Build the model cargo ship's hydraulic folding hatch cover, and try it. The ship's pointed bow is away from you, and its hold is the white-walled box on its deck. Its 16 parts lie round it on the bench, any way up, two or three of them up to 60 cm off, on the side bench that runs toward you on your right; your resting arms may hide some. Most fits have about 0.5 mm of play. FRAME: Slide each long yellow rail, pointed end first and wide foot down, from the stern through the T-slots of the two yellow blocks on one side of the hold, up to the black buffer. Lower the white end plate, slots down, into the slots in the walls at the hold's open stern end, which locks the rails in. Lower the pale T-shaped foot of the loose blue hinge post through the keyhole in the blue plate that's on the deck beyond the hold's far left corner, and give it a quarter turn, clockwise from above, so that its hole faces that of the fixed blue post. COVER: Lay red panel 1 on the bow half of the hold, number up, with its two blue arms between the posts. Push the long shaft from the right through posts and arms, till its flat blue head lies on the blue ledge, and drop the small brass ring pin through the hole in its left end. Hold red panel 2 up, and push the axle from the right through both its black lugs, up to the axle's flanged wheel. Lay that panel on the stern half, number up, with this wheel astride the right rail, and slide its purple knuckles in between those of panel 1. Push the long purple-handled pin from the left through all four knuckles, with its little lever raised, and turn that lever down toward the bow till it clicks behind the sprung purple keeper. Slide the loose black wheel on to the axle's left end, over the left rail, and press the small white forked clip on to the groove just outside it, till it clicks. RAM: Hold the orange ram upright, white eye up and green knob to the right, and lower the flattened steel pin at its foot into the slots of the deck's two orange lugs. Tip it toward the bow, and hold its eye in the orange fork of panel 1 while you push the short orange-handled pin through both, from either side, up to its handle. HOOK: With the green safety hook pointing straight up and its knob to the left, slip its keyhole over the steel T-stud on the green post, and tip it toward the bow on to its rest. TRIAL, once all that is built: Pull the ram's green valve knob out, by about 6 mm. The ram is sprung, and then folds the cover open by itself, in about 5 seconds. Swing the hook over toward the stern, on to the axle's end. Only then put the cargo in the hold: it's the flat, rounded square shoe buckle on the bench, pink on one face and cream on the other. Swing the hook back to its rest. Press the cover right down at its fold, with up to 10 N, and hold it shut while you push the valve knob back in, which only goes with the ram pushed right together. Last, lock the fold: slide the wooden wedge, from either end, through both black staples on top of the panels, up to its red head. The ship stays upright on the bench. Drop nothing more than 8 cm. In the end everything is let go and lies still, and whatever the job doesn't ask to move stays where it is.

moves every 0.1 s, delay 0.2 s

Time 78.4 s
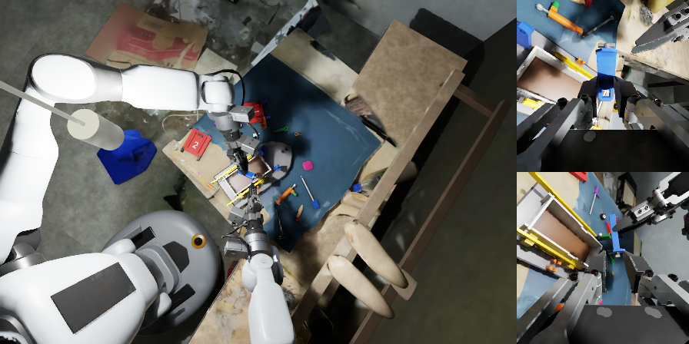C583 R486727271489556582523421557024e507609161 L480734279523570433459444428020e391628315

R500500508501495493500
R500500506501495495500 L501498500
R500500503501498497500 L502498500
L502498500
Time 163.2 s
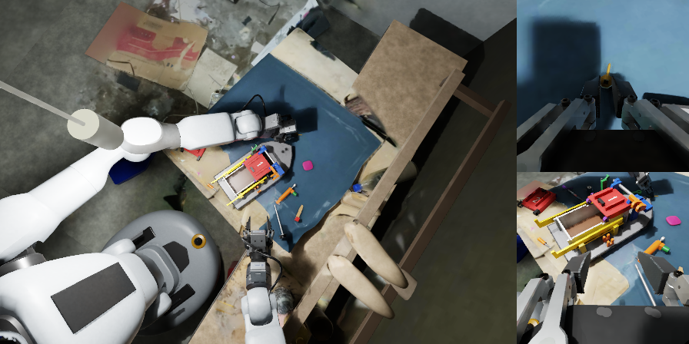C583 R494741245499561579600498503060e509630123 L534779328568573509513499401016e408678296

L498502501
L498502501
L498502501
L498502501
L498502501
L498502501
L498502501
L498502501
L499502500
L499502500
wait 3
L498487499
L497472499
L502469497
L507470497505503500490
L501476503511503502490
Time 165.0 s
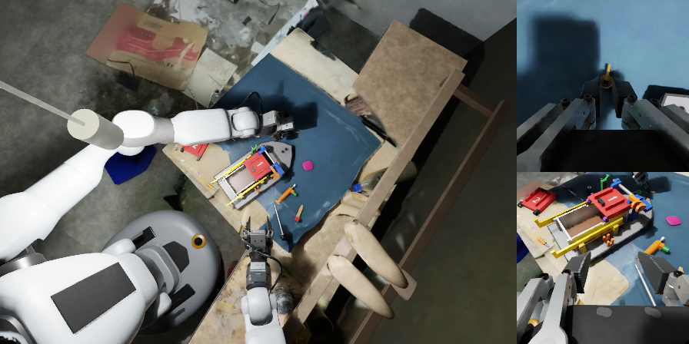C583 R494741245499561579600498503060e509630123 L531773330567573510514500401016e404675300

L501476511516502502490
L501482511518503503490
L502484508518504503490
L502482511518503502490
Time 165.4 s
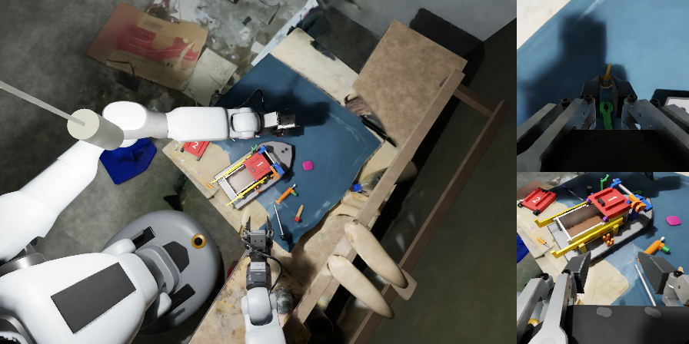C583 R494741245499561579600498503060e509630123 L529766335564574524511522403016e402671304

L502481512519503502490
L501481512519504502490
L502480510518504502490
L502479510519504501490
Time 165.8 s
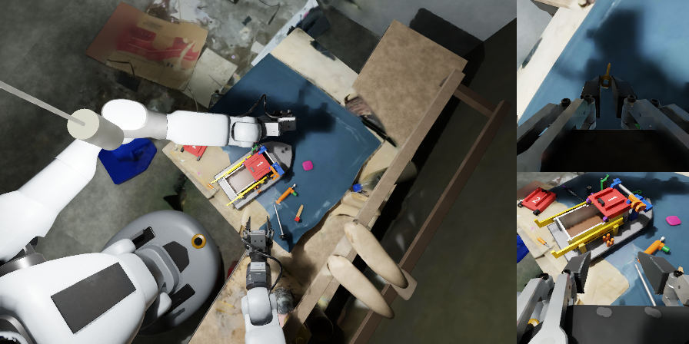C583 R494741245499561579600498503060e509630123 L528760342562567541505548413016e403668305

L503478509519504501490
L502479507518504502490e507487500
L504476506518505501490e508486500
L505476505519506501490
